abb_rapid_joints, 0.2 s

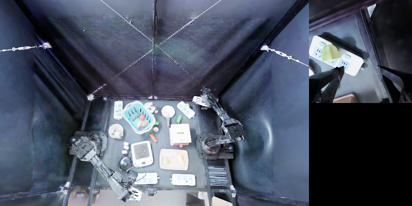R joints -76 -7 29 2 63 33, 307 -385 125, 8 3 -100, -34 -94 -5, 61. L joints -42 19 -16 0 81 -119, -325 121 185, -6 -7 -100, 24 97 -8, 62. Camera -223 3 1253, 44 -1 -90, 2 -100 2
T_ROB_R: MoveAbsJ [-76.5,-7.3,28.6,1.6,63.3,33.0], vmax, fine, tool0;
T_ROB_R: g_MoveTo 61.0;
T_ROB_L: MoveAbsJ [-41.6,19.1,-15.9,-0.2,81.4,-119.4], vmax, fine, tool0;
T_ROB_L: g_MoveTo 61.6;

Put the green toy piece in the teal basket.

T_ROB_R: MoveAbsJ [-72.6,-3.8,27.2,1.3,61.1,34.7], vmax, fine, tool0;
T_ROB_R: g_MoveTo 61.9;
T_ROB_L: g_MoveTo 62.2;
